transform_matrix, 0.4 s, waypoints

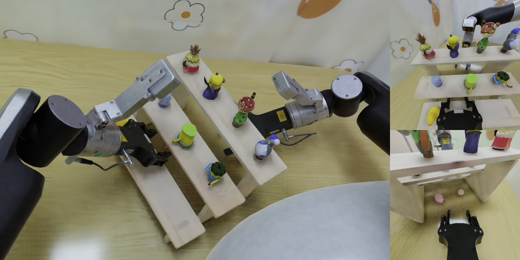R 413 -85 34, -8 87 -48, 100 9 1, 51. L 375 79 77, 31 -68 -66, -91 -42 0, 46. Camera 4 202 701, 52 -26 -81, -15 -96 22
right matrix: -0.048 0.996 -0.077 0.413 0.481 0.091 0.872 -0.085 0.875 0.005 -0.483 0.034; gripper: 0.051
left matrix: 0.278 -0.908 0.314 0.375 -0.598 -0.419 -0.683 0.079 0.751 0.002 -0.660 0.077; gripper: 0.046

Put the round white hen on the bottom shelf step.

right matrix: -0.048 0.996 -0.076 0.413 0.480 0.090 0.872 -0.085 0.876 0.005 -0.483 0.034
left matrix: 0.296 -0.908 0.295 0.415 -0.636 -0.418 -0.649 0.037 0.713 0.004 -0.701 0.026
